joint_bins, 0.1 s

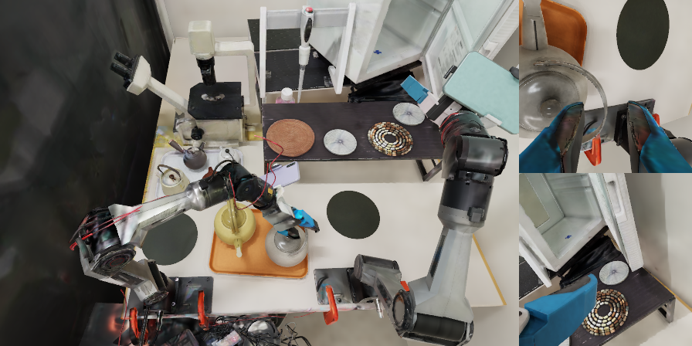R joints -14 53 -86 -11 59 165, 304 -394 439, 84 -38 -39, -50 -82 -28, 110. L joints -59 87 -70 -18 46 78, 116 -122 140, 2 -53 -85, 9 -84 53, 43. Camera -182 11 905, 54 -2 -84, -5 -100 -1

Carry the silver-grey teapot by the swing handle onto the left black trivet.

128 128 128 128 128 128 197 127 128 127 130 128 126 0
